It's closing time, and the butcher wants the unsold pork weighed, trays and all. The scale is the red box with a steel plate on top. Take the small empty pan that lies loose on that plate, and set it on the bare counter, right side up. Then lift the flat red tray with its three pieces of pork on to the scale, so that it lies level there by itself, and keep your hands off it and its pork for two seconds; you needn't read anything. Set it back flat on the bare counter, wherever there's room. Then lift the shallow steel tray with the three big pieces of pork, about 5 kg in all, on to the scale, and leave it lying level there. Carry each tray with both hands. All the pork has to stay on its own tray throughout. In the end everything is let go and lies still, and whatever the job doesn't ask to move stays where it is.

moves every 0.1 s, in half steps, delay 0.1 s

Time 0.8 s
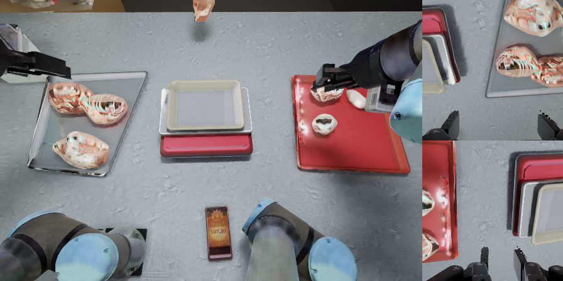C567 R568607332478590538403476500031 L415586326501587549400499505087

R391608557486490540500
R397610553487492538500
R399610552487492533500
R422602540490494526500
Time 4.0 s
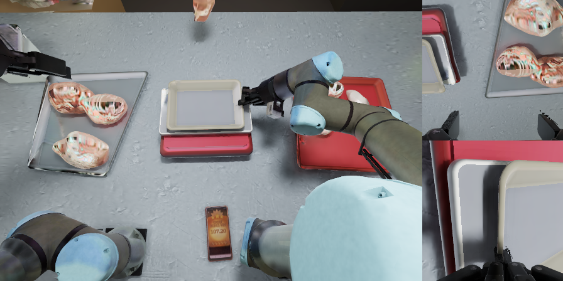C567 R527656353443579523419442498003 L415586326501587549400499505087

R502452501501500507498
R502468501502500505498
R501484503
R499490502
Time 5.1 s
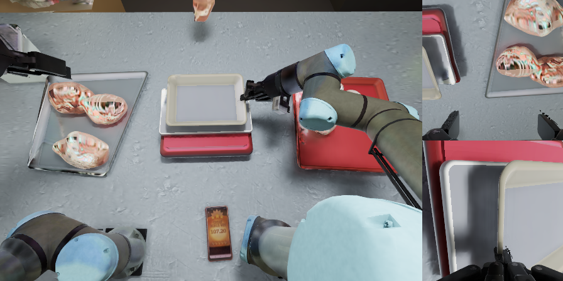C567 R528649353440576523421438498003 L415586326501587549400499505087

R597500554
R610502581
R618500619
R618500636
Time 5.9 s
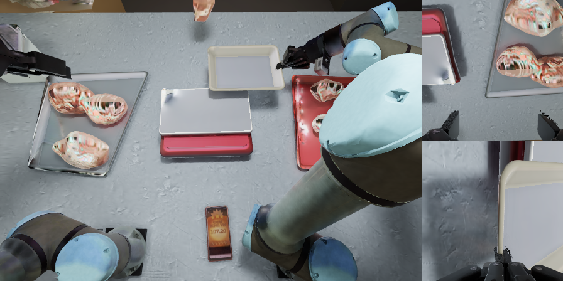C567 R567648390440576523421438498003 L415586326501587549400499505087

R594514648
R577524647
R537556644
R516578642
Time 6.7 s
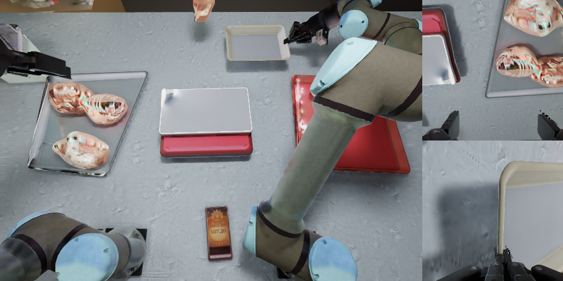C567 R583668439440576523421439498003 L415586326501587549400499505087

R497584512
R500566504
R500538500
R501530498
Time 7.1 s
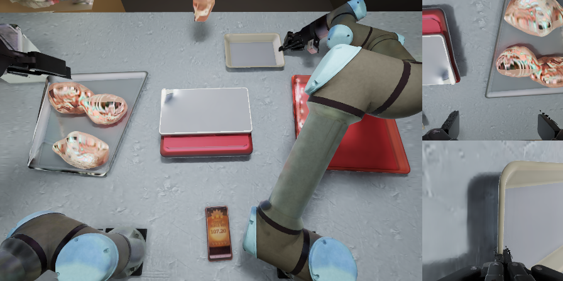C567 R583682442440576523421439498003 L415586326501587549400499505087

R500516500
R501510498
R501506498499500497528
R501506498499500497528
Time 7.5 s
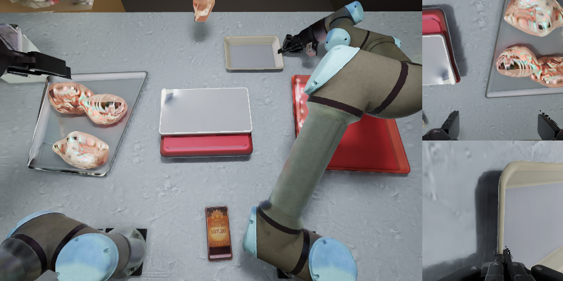C567 R583684442440576523421439498003 L415586326501587549400499505087

R500504500500500500527
R498502499500500500515
hold
R501504498
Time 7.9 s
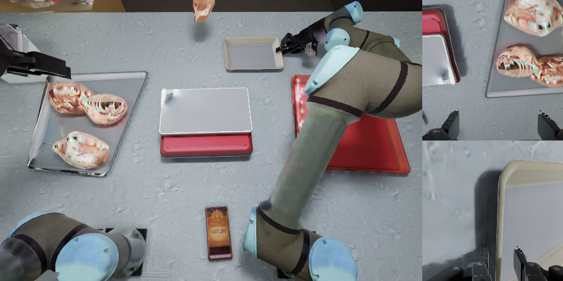C567 R583684442440577523421439498031 L415586326501587549400499505087

hold
hold
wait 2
R510488497 L504502501500500500460
R518478492 L508504501500500500460
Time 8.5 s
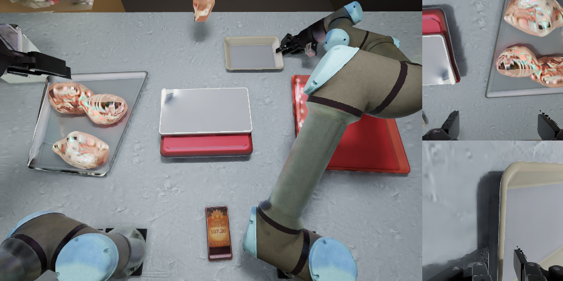C567 R583685442441577523421439498031 L415586326501587549400499505086

R539458483 L532512506496500499460
R555446477 L550518509495502496460
R572460460498500499500 L579528517491502494474
R581478449497500497500 L595534521492502493485
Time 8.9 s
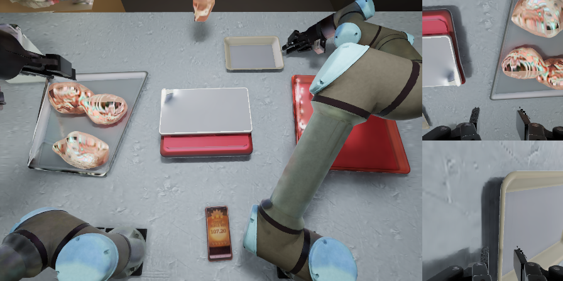C567 R590678439441577523421439498031 L421588327503588547400501505037

R605490428494500493500 L611540525490502492500
R620488417492500493500 L611542523490504492500
R632488407492498493500 L613540524488504493500
R632488407492498493500 L613542524488504493500
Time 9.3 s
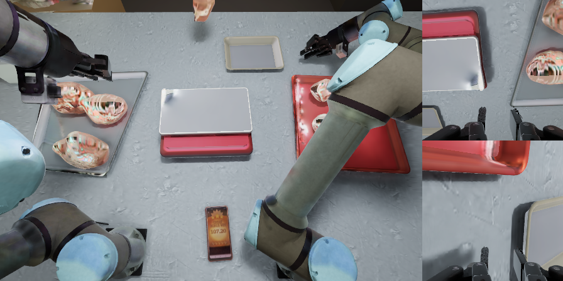C567 R609675426443580520419442500031 L441594331508591542400506507030

R634490407492498493500 L613540524490502492500
R634488407492500493500 L613538524490502492500
R634490407492500493500 L613540524490502492500
R634486407492500493500 L613540524490504492500
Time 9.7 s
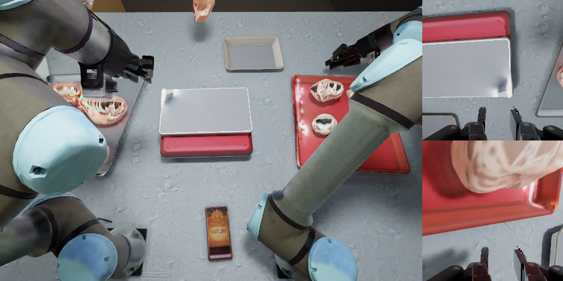C567 R633673409447583515416446502031 L461602335513593535401511508030

R634488407492500493500 L613538524490504492500
R636486408492498493500 L613538524490504492500
R634486407492498493500 L615538525489502491500
R635488406492498493500 L614540522490502492500
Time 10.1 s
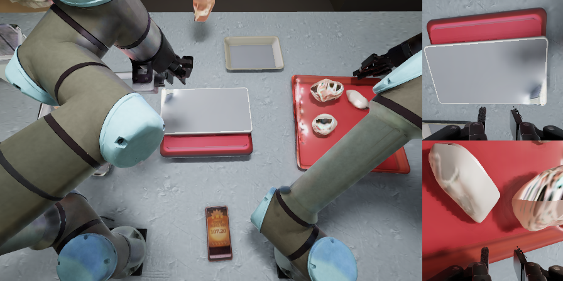C567 R657671392451586511414450504031 L481609340518594529402517509030

R633494405492500493500 L615538525490502492500
R634494407492500493500 L613538524490504492500
R622494417493500495500 L613538524489504491500
R610494424493500495500 L614538522489504491500
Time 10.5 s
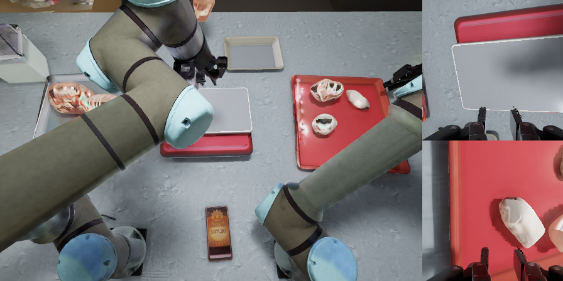C567 R681669376455589506411454506031 L502616344524594522403522510030

R576498446 L616538523490502492500
R550500462 L613538524490502492500
R519502484 L613540524490502492500
R510502491 L613540524490504492500
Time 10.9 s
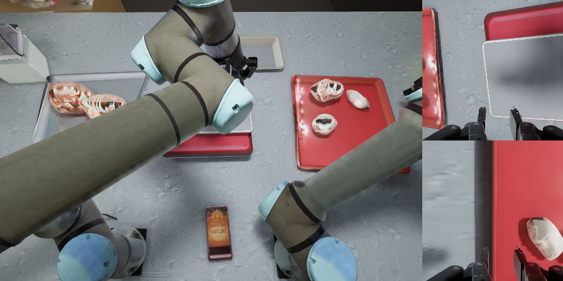C567 R694668367456590504410456507031 L522623348529594516404528509030

R503504499 L616540523490504492500
R501504498 L614538522490504492500
L614540522489502491500
L613540524489502491500
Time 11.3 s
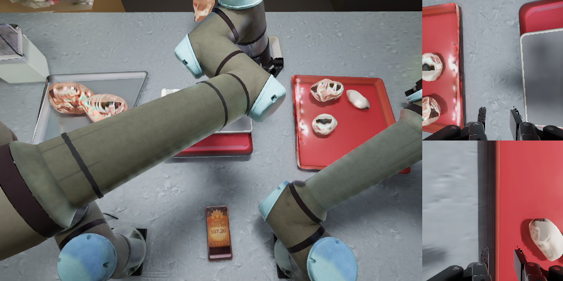C567 R695668366456590504410456507031 L543630353534594509406533510030

L613560524489504491500
L613578524490504492500
L612612521490504494500
L612630521490502494500
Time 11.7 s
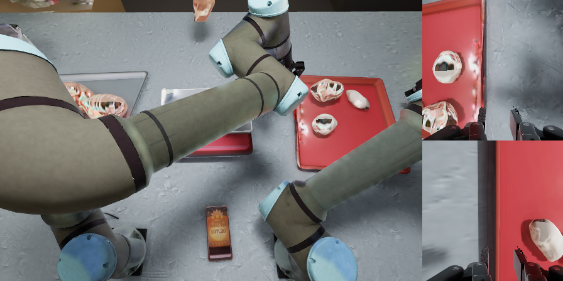C567 R695668366456590504410456507031 L563642357539592502408539509030

L594634518491502494500
L578620514494502493500
L546578508
L528546505
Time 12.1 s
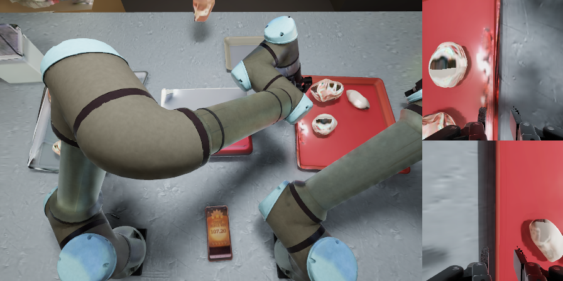C567 R695668366456590504410456507031 L579664360543590497410543508030

L510514502
L506508500
hold
hold
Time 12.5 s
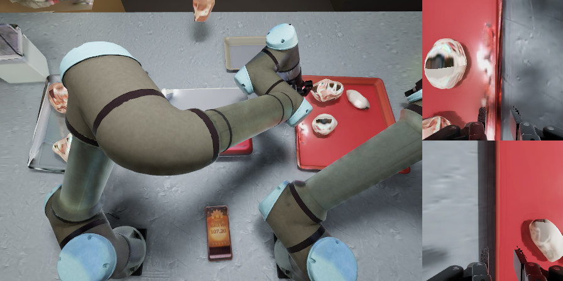C567 R695668366456590504410456507031 L581668361543590497410543508030

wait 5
R497506501 L502506501
R495512502 L504514500
R484532502 L512534498
R474548505 L518550499
R465562505 L527566498
R465562505 L531570497
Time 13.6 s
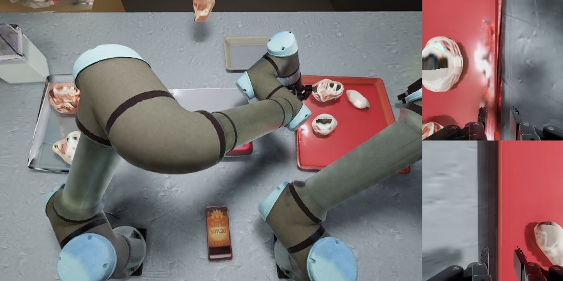C567 R692676366456590504411456508031 L584675361543590497410543508030

R470554505 L529560497
R477542504 L522548498
R485522505499498497490 L513528499498500499490
R490514503498498499490 L507518499498500499490
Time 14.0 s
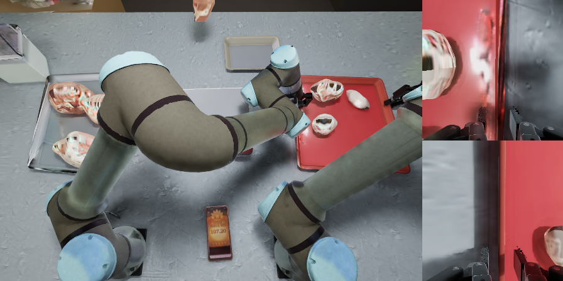C567 R687685367456590504411456507031 L589685360543590497410543508029

R497502503500500500470 L503506499498500499471
R499500502500500500480 L500502500500500500480
R500500500500500500481 L499500502500500500481
L499500502500500500495
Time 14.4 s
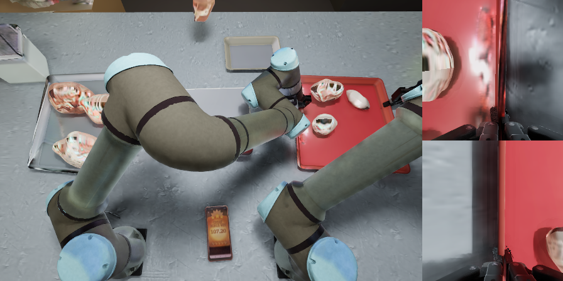C567 R686687367456590503410456507004 L589687360543590496410544508005

L499500502500500500495
L500500500500500500495
R502492501 L500494500
R502486501 L500488500
R502464501 L500466500
R502446501 L499444502
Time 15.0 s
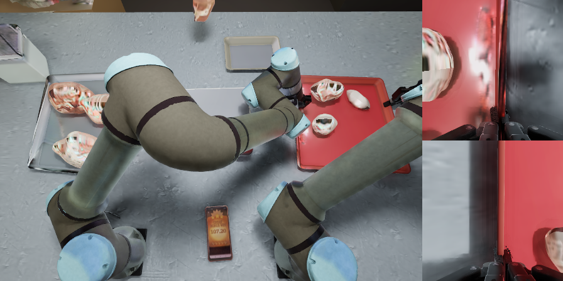C567 R686686367456590503411456507003 L589686360543590496410543508005

R503440503 L501438503
R503450503 L501448503
R501470503 L501468503
R502482501 L499480502
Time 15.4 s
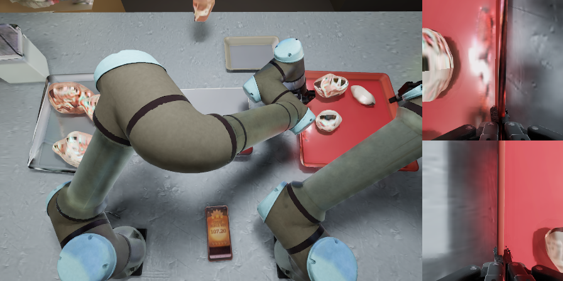C567 R686678367456590503411456507003 L589678360543590496410543508005

R502492501 L499490502
R501494503 L499490502
R501494503 L499492502
R501494503 L499492502
R502494501 L499492502
R502494501 L499492502
R502494501 L499490502
R501494503 L499492502
R501494503 L499492502
R501494503 L499492502
R502494501 L499492502
R502494501 L499492502
R502494501 L499492502
R501488503 L499486502
R501482503 L499480502
R493454501 L491450501
R485428500 L482426501
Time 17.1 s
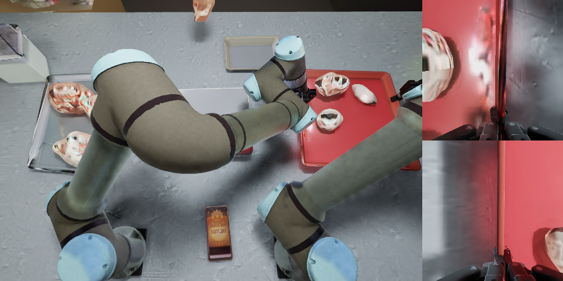C567 R686676367456590503411456507003 L589676360543590496410543508005

R451400500 L448398501
R423392499 L421390498
R381402495 L379400495
R365420493 L362416494
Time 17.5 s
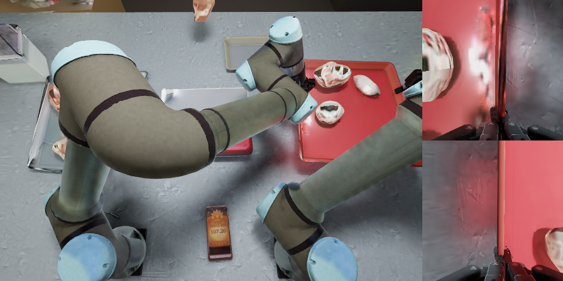C567 R676660366456590503410456507003 L579660359543590496410543508005

R348454493 L345450494
R347472494 L345468494
R343490493 L343488493
R345492494 L343490493
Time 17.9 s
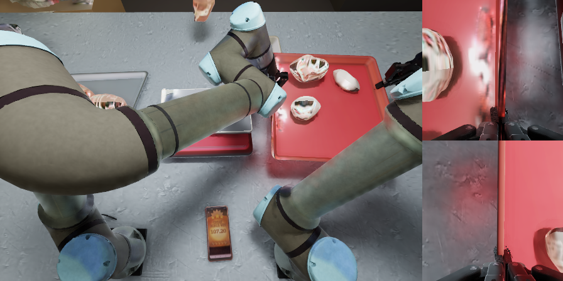C567 R649652365456590503410456507003 L552652358543590496410543508005

R345496494 L343492493
R345496494 L343492493
R344496491 L343492495
R344496491 L343492493502500501495
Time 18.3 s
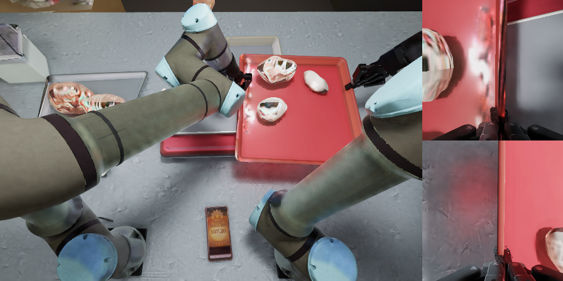C567 R621652363456590503410456507003 L524652356543590496410543508005

R344496491 L341494492
R343498493 L342494490
R343498493 L341494492
R343498493 L343494493
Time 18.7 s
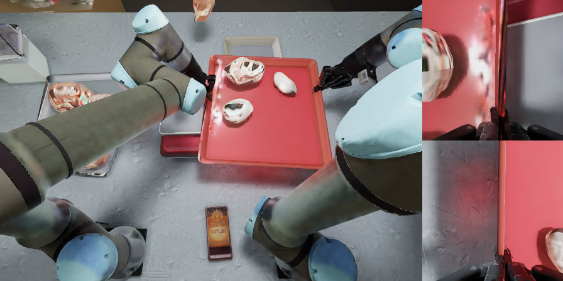C567 R592652362456590503410456507003 L495652355542590496410543508005

R346496492 L343496493
R346498492 L346496492
R363512492 L361510492
R382526493502500501497 L378524492
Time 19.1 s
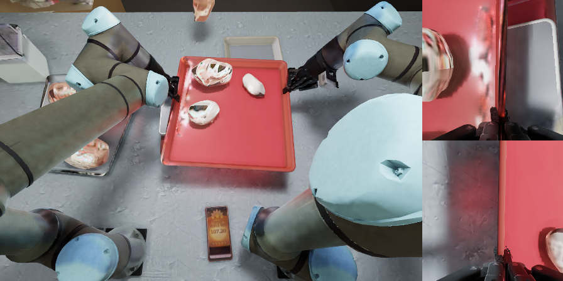C567 R564652360456590503410456507003 L467652354543590496410543508005

R421524494 L418524495
R448514496 L445514497
R478508500 L477508499
R489510500 L487510499
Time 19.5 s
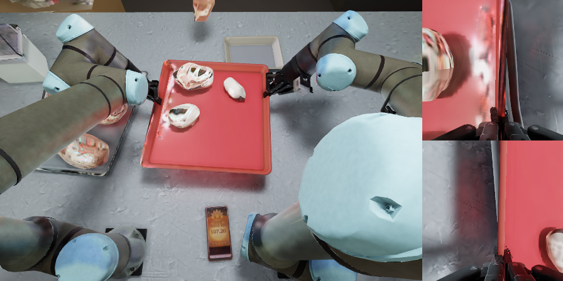C567 R550656360456590503411456507003 L453655353543590496410543509005

R500510500 L496512499
R500510500 L498510499
R500506500500500500527 L498506499499498502525
R500502500500500500527 L498502499499498502525
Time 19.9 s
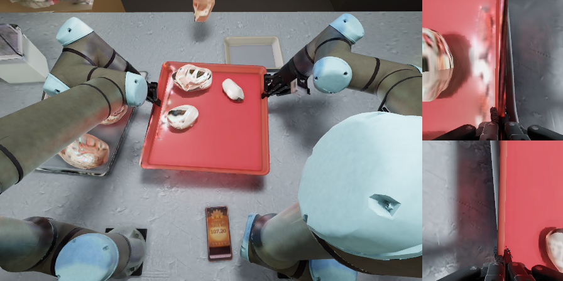C567 R549658360456590503411456507003 L453657353543590496410543508005

R500500500500500500527 L498500499500498500524
R498500499500500500514 L500498500500500500513
hold
hold
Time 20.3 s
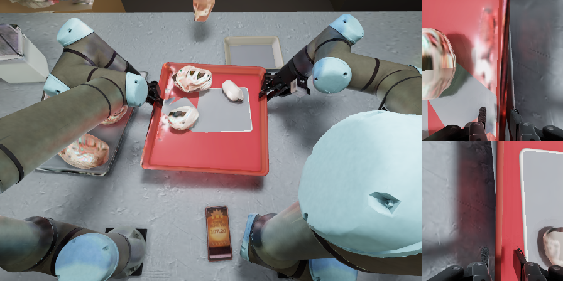C567 R549658360456590503410456507030 L452657353542591496410543507029

hold
hold
R505488498 L496488500
R512476498 L491476501
R529440499 L473442502
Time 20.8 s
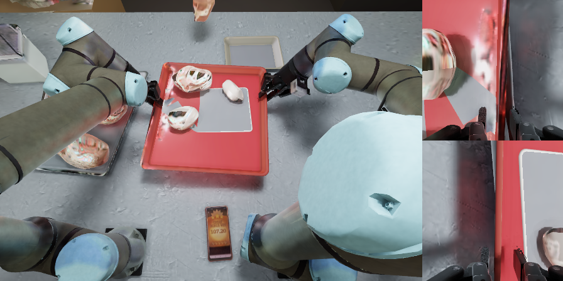C567 R550657359456590503410456507030 L452656353542591496410542508029

R541416499 L460416503
R541418499 L459418505
R530442499 L471442503
R515472500 L487476501
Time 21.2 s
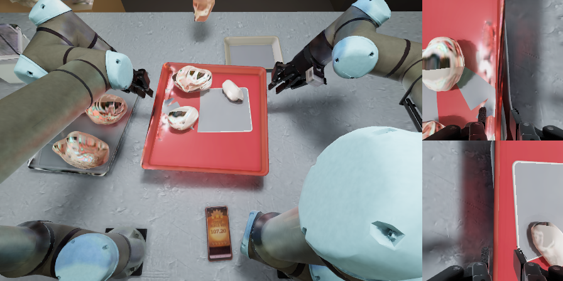C567 R556645359456590503411456507030 L446643353542591496410542508029

R506486500 L494490500
hold
hold
hold
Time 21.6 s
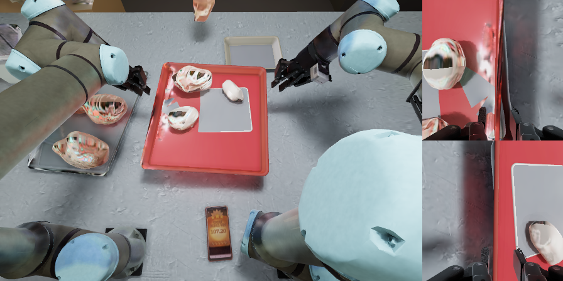C567 R557642359456590503410456507030 L445641353542591496410542508029

hold
hold
hold
hold
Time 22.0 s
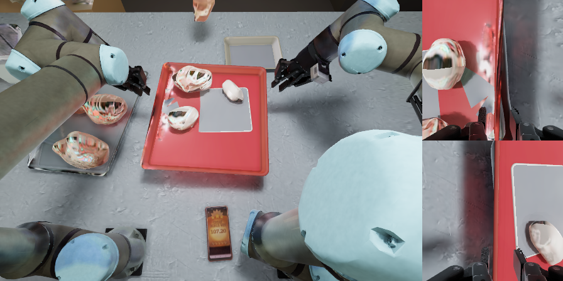C567 R557642359456590503410456507030 L445641353542591496410542507029

hold
hold
hold
hold
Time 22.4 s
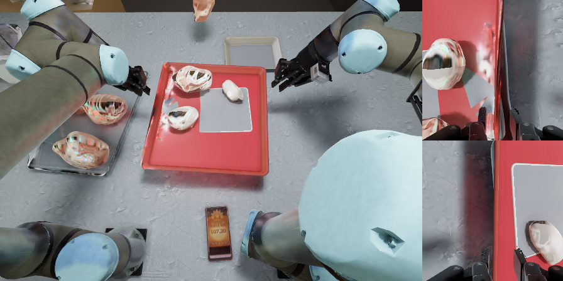C567 R557642359456590503410456507030 L445641353542591496410542507029

hold
hold
hold
hold
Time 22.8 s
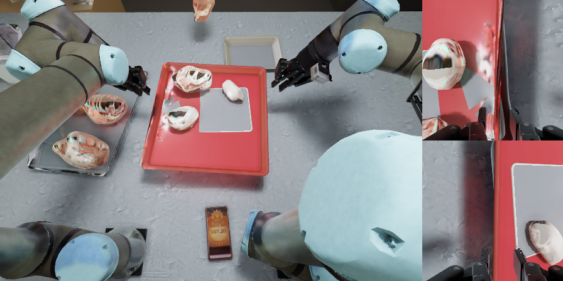C567 R557642359456590503410456507030 L445641353542591496410542507029

hold
hold
hold
R500508500 L502506501
